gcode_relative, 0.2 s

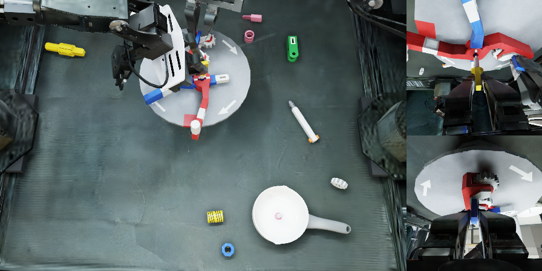R 152 -1 155, -59 16 -79, -26 -96 0, 8. L 80 -14 184, 11 -48 -87, 97 23 0, 8. Camera -263 -23 776, 33 1 -95, 2 -100 0

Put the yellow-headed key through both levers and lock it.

T1 G91 G1 X0.0 Y0.0 Z0.0 A0.0 B0.0 C0.0 S0.0
T2 G91 G1 X-0.9 Y-0.7 Z-1.6 A0.0 B0.0 C0.0 S0.0
